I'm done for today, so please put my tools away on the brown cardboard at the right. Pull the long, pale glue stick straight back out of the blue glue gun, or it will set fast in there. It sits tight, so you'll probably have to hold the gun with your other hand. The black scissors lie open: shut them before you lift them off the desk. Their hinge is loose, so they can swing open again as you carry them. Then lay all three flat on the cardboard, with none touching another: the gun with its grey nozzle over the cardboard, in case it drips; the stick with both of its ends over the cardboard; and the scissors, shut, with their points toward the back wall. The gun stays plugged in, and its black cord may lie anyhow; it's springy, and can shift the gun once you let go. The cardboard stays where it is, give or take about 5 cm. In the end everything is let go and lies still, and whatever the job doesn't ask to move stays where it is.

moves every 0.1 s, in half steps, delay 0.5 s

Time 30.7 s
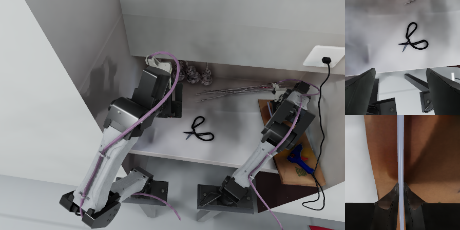C557 R632718380508594533600493495006 L500638350529561574596480478077

L454462497512494513500
L464464497509498511500
L472472496506500510500
L486480497505504507500
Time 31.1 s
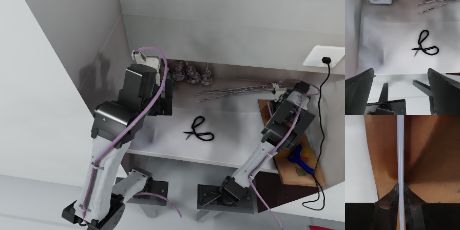C557 R632718380508594533600493495006 L490631349520557580598488484082

L491484499504504505500
L490486497503504503500
L490482497503502503500
L492482497503504503500
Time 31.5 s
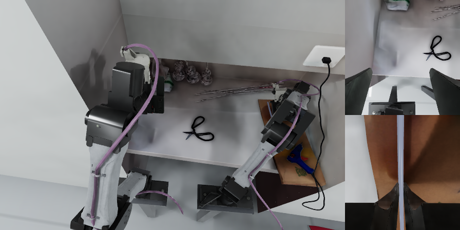C557 R632718380508594533600493495006 L482626348510554584599495491085

L493482499504504505500
L491484499
L496488500
L500492500
